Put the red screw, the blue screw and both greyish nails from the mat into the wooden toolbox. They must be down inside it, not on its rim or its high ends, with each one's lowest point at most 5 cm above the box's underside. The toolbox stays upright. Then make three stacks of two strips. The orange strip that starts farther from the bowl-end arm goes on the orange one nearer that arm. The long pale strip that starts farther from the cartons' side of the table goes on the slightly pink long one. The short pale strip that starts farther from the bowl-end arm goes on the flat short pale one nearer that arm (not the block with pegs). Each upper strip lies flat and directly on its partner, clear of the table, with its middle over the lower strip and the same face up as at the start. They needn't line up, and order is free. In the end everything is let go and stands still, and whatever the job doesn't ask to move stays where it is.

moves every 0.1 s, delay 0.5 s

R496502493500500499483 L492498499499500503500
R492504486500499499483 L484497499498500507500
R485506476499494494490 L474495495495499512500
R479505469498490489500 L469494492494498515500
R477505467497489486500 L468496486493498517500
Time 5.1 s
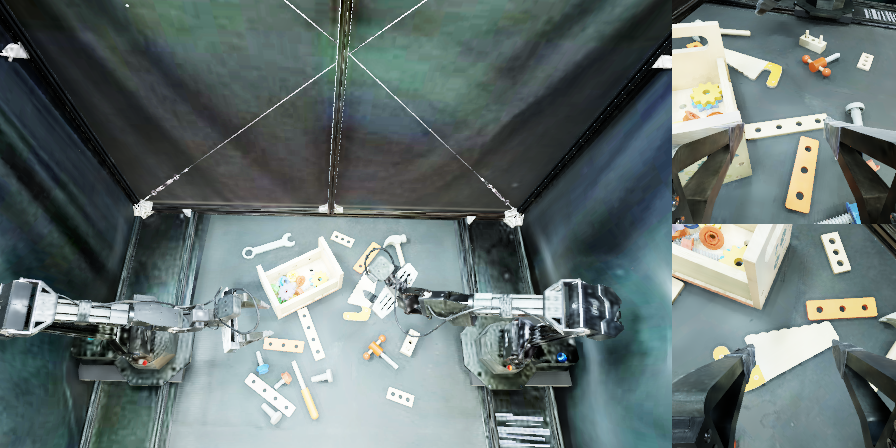C564 R533774344451575545562493578059 L467770314590542509487508599059

R476505465496489486500 L469498480495499518500
R476504465495488487500 L473501475496500518500
R477504464495487487500 L476502473496501518500
R477502464494487487500 L478504471496500518500
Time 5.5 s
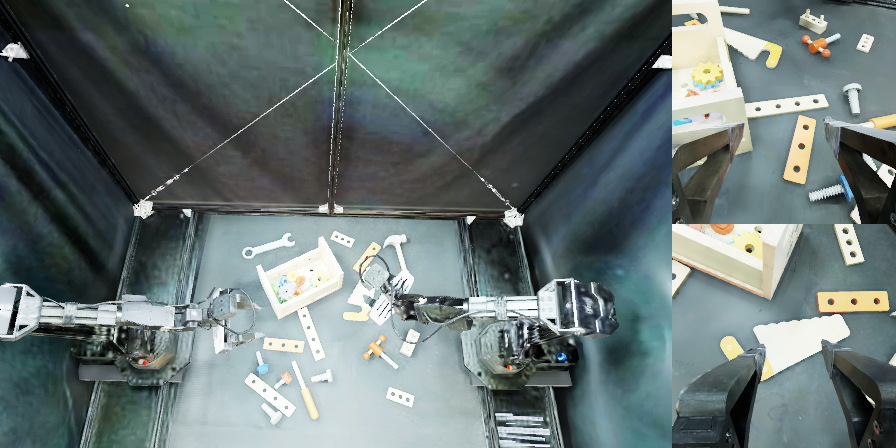C564 R531777339454578543558490581042 L460770313585552507485511598059

R476502463494487488500 L480504470495499518500
R476501463494487488500 L481506468496499518500
R476500462493487489500 L482507469495499518500
R476500463493486489500 L481508469495499519500
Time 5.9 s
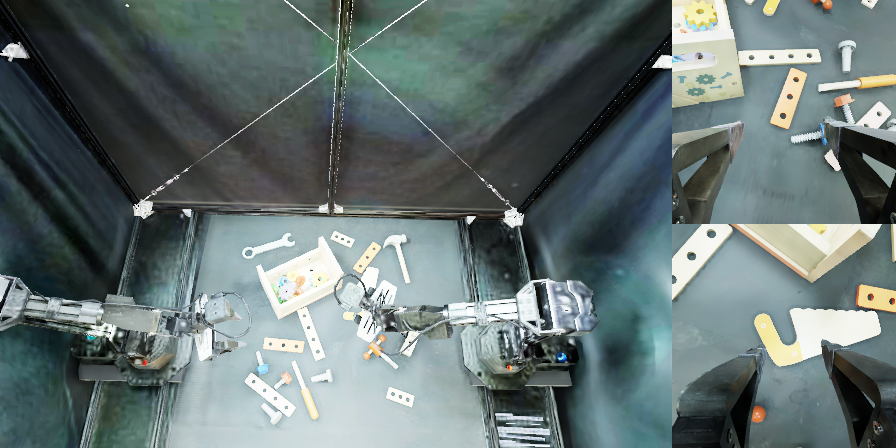C564 R524781328465587534542482589042 L449771306571571504479516596059

R476499462492486490500 L481508468495498519500
R476499462492486490500 L479508468495497519500
R476499462492485491500 L476508468495498519500
R476500462491485491500 L473508471495498519500
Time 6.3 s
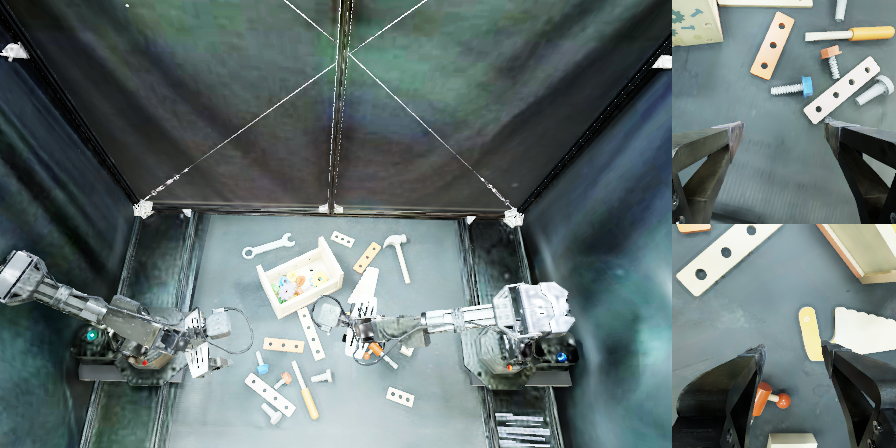C564 R517784316476594524523482596042 L442774295553585499473518595059

R476499462490485492500 L472507474495497519500
R483496474493490495500 L482503483497498512500
R485498477494492497500 L493500491498499505500
R485499478494492498500 L499498496
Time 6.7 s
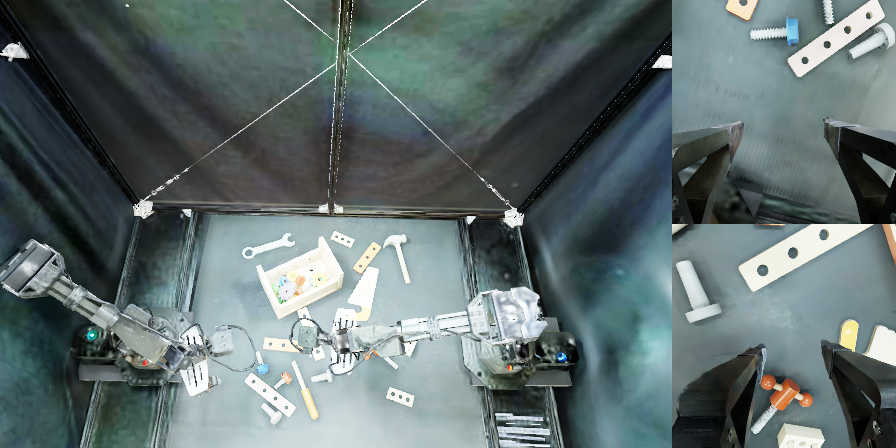C564 R510786304489599513503487599042 L434778284532595495466516593059

R485501477494492498500 L500497498
R488496482496495500500 L501498498
R491497486498497501500 L501498498
R492499489 L501497499
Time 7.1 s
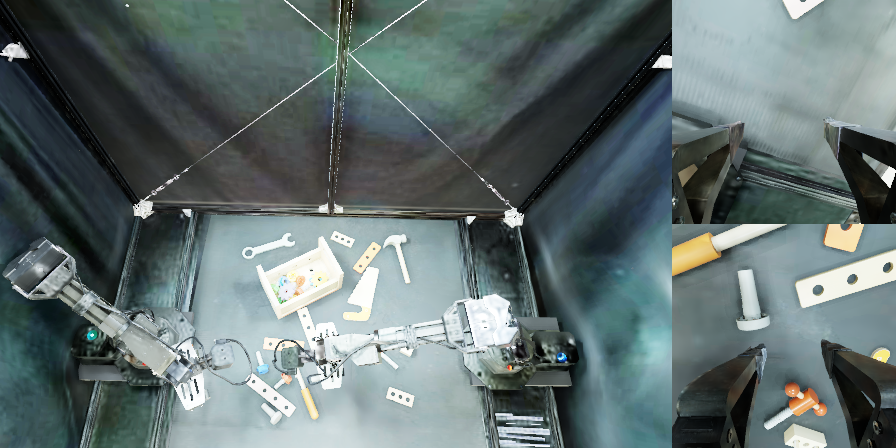C564 R505789295499600503487497599042 L427781277514599491461514591059

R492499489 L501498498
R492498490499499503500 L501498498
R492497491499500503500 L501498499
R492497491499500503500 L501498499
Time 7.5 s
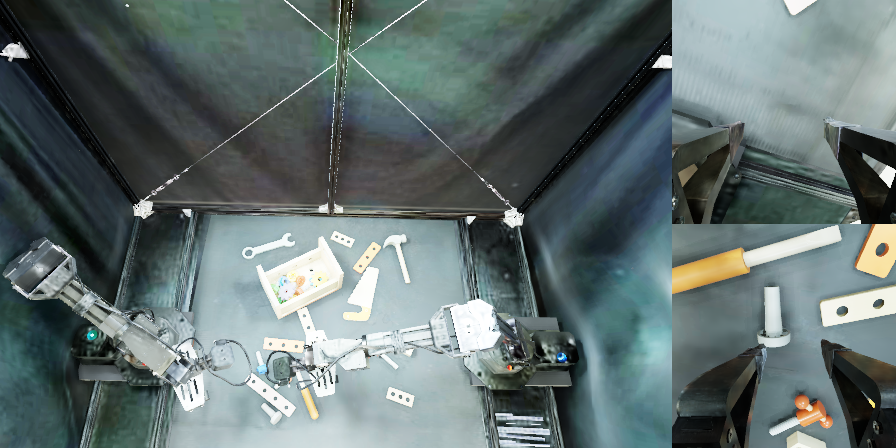C564 R501793290503600499481502598042 L426781277513599490461514591059

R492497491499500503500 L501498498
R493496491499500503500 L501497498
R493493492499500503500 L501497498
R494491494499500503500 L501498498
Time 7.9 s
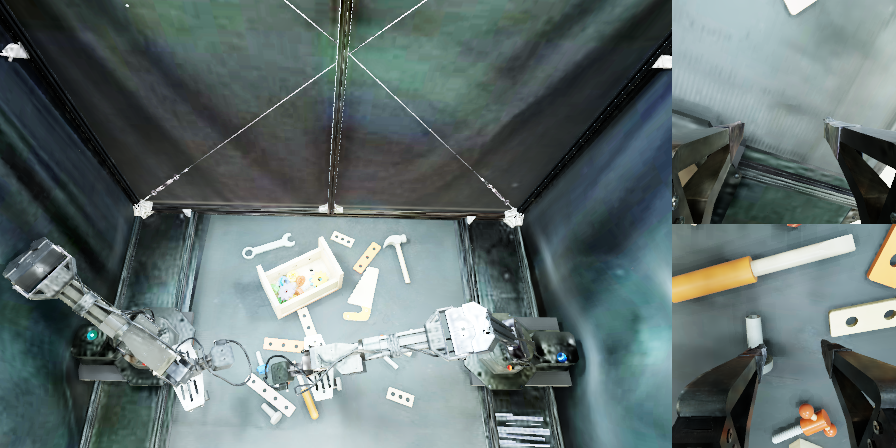C564 R501796288504600499479502598042 L426781277513599490461514591059

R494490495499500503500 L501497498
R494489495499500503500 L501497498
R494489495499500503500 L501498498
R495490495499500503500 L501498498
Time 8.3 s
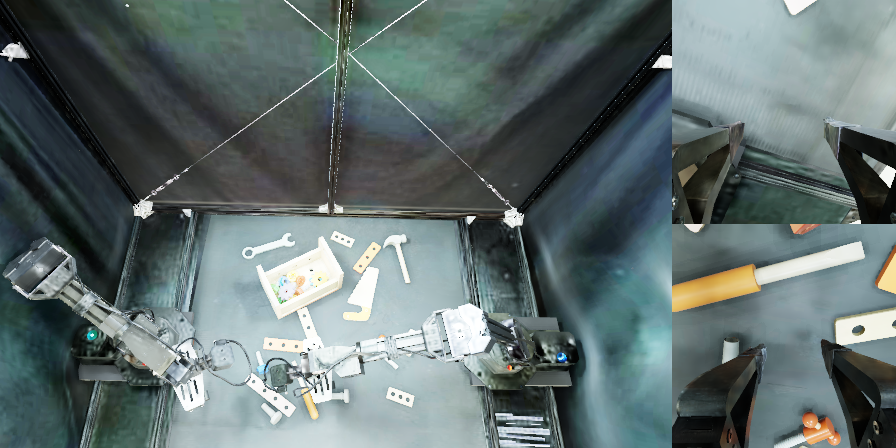C564 R500798287504600499480502598042 L426781277513599490461514591059

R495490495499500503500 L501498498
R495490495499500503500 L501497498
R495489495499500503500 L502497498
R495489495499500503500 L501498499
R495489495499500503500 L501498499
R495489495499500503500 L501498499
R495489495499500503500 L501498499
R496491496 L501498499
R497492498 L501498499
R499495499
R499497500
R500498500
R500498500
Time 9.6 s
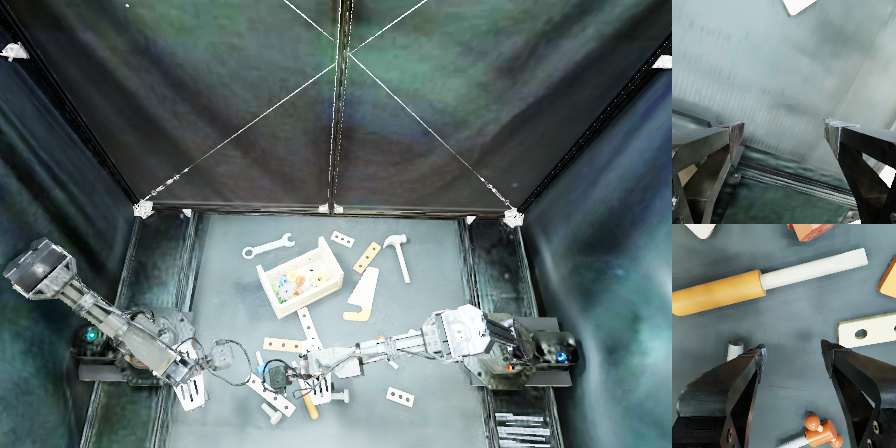C564 R499798286503600498479502598042 L427780277514599490461514591059

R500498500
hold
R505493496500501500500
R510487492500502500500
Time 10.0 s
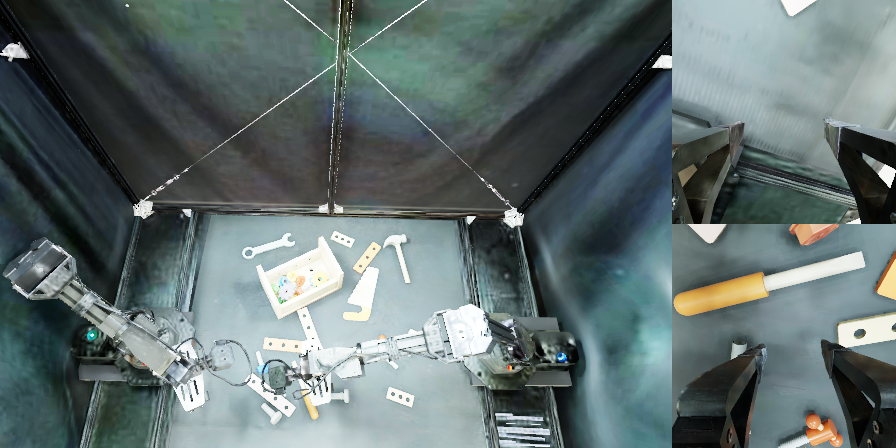C564 R498796285502600498479502598042 L427780276514599490461515591059

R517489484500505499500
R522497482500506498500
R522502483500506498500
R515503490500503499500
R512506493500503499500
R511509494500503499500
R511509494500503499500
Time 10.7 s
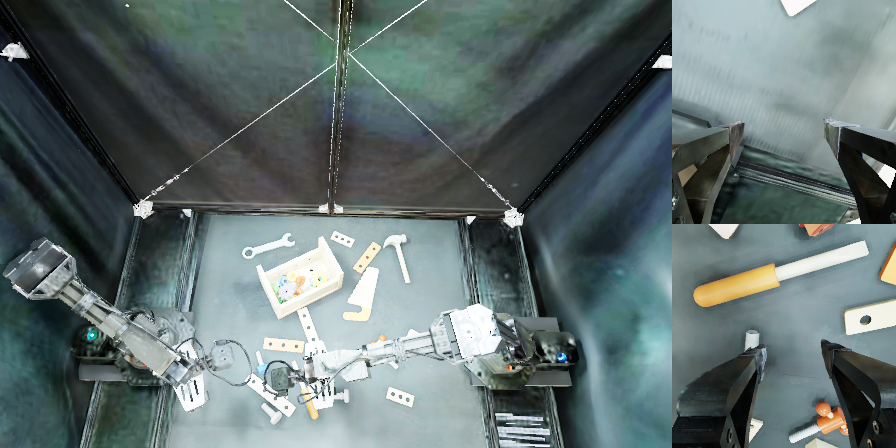C564 R501792282500600498484502599042 L427780276514599490461515591059

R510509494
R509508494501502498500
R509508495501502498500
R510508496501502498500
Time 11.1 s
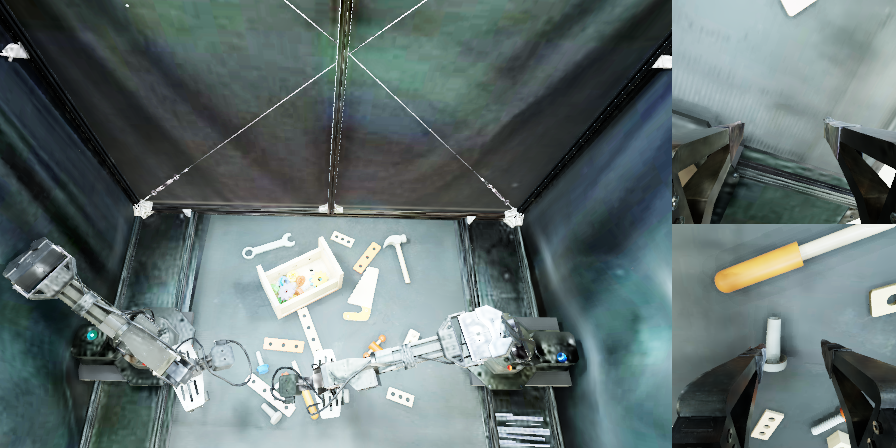C564 R505792278500600497489503599042 L427780276514599490461515591059

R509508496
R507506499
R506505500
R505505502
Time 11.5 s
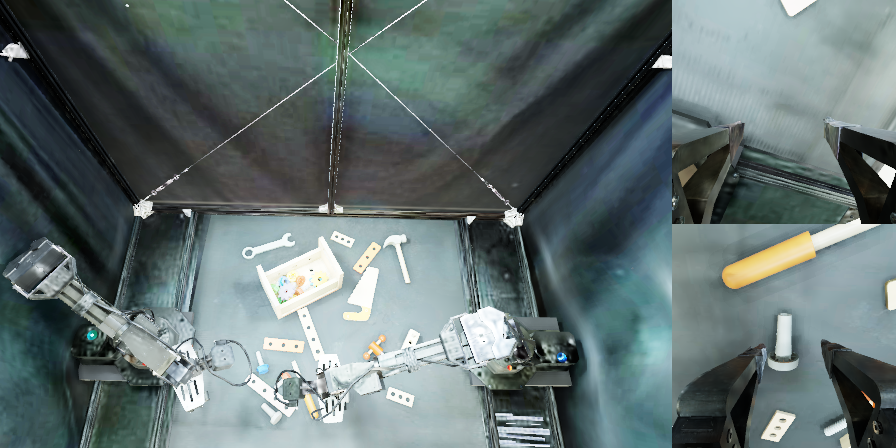C564 R507794275500600497492503600042 L427780276514599490461515591059

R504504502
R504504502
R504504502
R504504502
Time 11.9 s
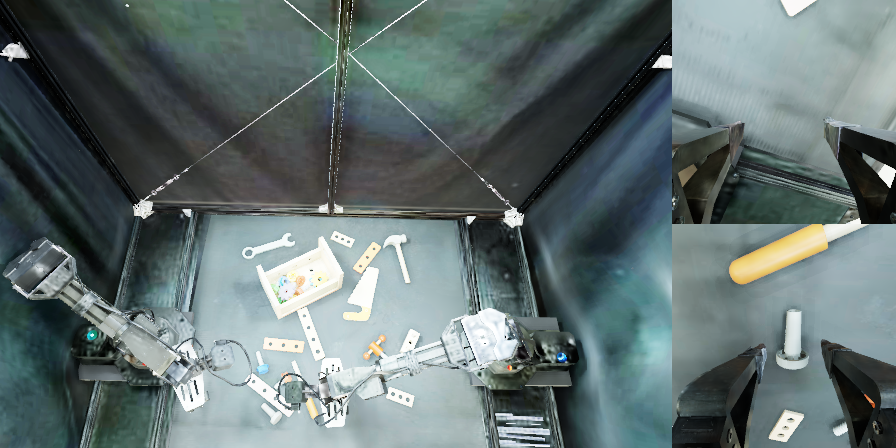C564 R509795273500600497494503600042 L427780276514599490461515591059

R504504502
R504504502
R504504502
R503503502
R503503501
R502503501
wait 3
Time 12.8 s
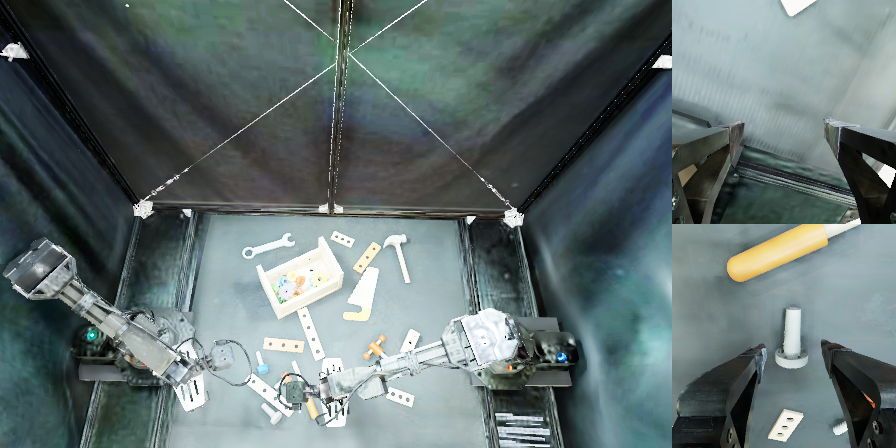C564 R510795273501600497494503600042 L427780276514599490461515591059

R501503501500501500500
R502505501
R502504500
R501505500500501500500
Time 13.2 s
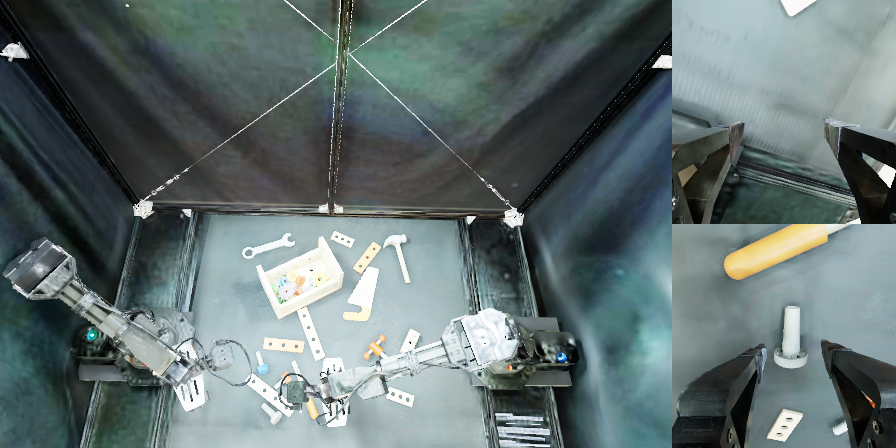C564 R510796274501600497494503600042 L427780276514599490461515591059

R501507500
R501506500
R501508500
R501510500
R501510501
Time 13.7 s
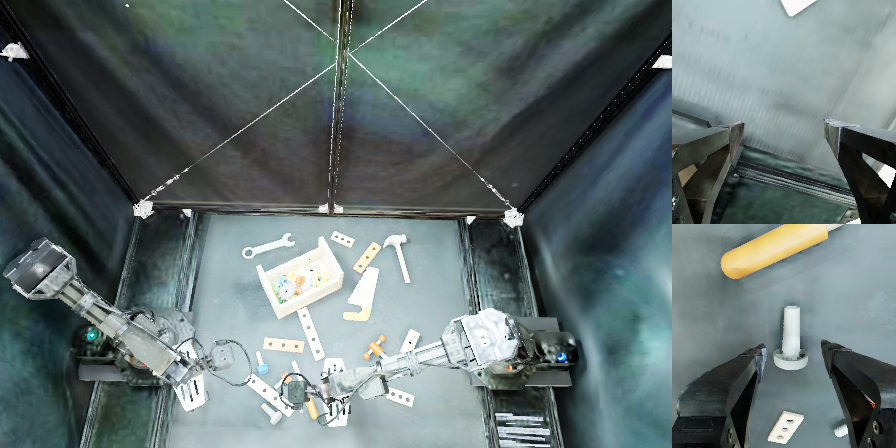C564 R511797274501600497495503600042 L427780276514599490461515591059

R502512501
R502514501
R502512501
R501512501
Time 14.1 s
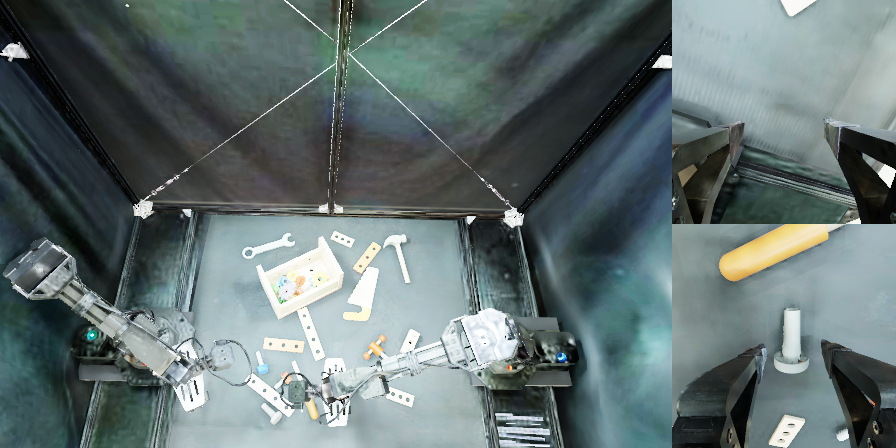C564 R511798274500600497495503600042 L427780276514599490461515591059

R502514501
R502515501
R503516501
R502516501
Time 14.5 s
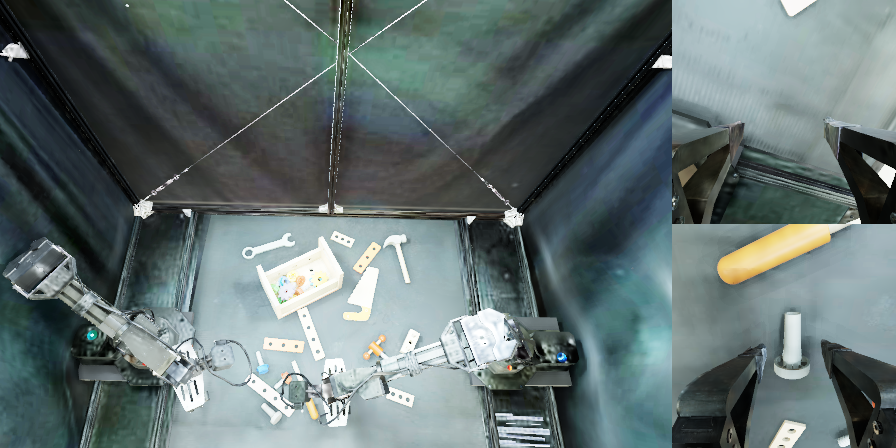C564 R510800274500600497495503600042 L427780276514599490461515591059

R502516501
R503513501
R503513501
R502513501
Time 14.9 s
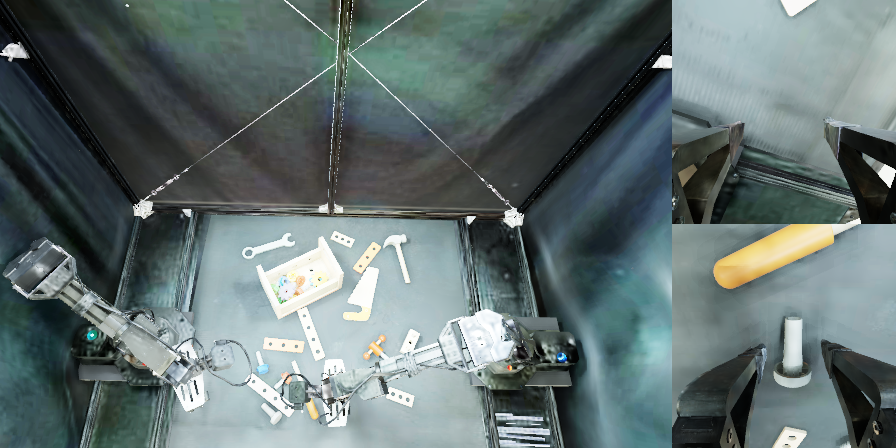C564 R510802274500600497495503600042 L427780276514599490461515591059

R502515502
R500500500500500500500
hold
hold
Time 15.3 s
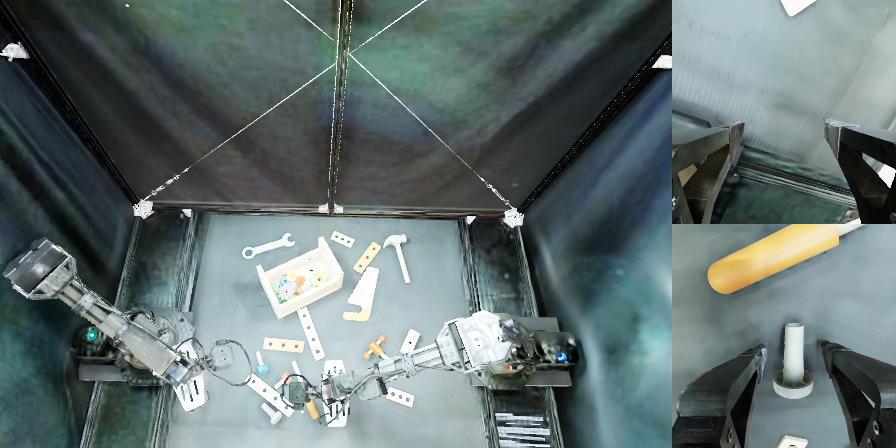C564 R510805274500600497495503600042 L427780276514599490461515591059

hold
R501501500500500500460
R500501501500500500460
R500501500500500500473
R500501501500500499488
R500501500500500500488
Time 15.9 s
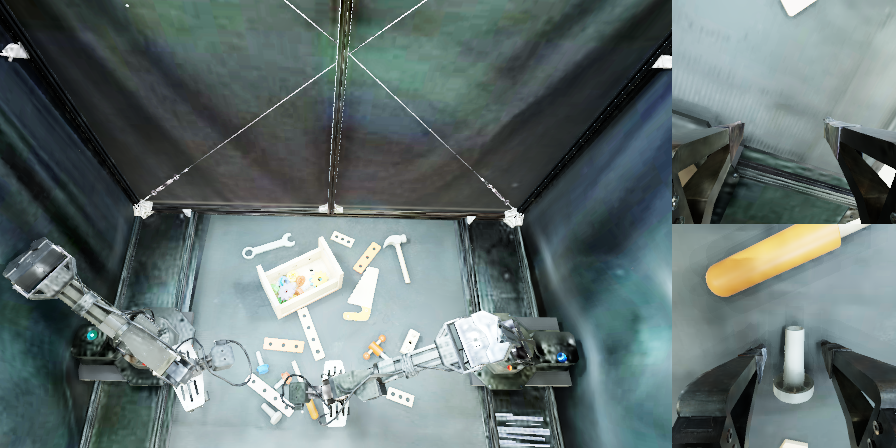C564 R510805274500600497495503600042 L427780276514599490461515591059

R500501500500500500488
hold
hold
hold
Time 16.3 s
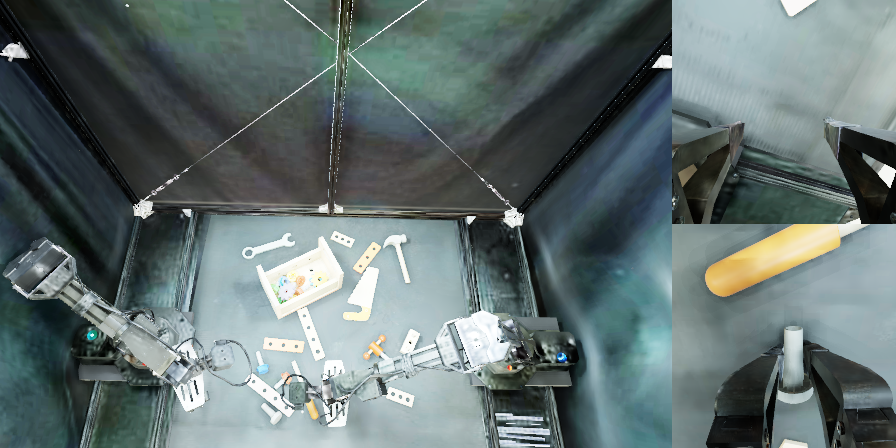C564 R510805274499600497495503600013 L427780276514599490461515591059

hold
R500492501500501499490
R500483501500501498490
R499470502
R495459502
R494455505
R494455509
R493456514
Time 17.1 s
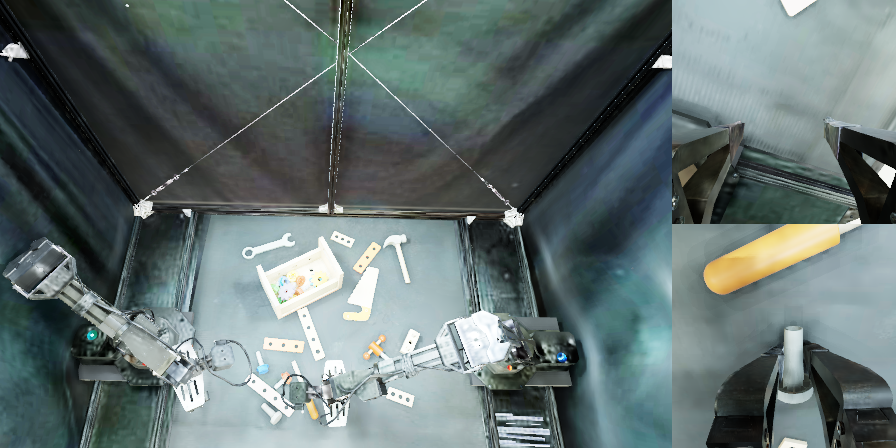C564 R511805274501600498495503600012 L427780276514599490461515591059

R492457519
R491461526500498501490
R491465531500495501490
R489472536499494501490
